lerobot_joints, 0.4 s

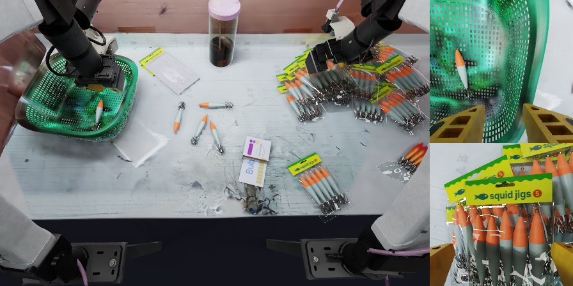R joints -4 124 106 -56 -6 -18, 487 -327 106, 29 9 -95, 26 -96 -1, 94. L joints -8 113 98 -69 -2 -5, 396 261 131, 10 2 -99, -4 -100 -3, 37. Camera 53 0 550, 41 -1 -91, -2 -100 0
{"right_j1.pos": -4.2, "right_j2.pos": 124.2, "right_j3.pos": 106.4, "right_j4.pos": -55.8, "right_j5.pos": -6.4, "right_j6.pos": -18.5, "right_grip.pos": 99, "left_j1.pos": -7.8, "left_j2.pos": 113.5, "left_j3.pos": 98.4, "left_j4.pos": -69.5, "left_j5.pos": -2.0, "left_j6.pos": -5.5, "left_grip.pos": 39}

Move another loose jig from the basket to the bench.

{"right_j1.pos": -4.6, "right_j2.pos": 108.7, "right_j3.pos": 88.9, "right_j4.pos": -57.5, "right_j5.pos": -9.2, "right_j6.pos": -21.3, "right_grip.pos": 100, "left_j1.pos": 1.5, "left_j2.pos": 113.4, "left_j3.pos": 94.5, "left_j4.pos": -63.9, "left_j5.pos": 0.0, "left_j6.pos": 2.4, "left_grip.pos": 40}
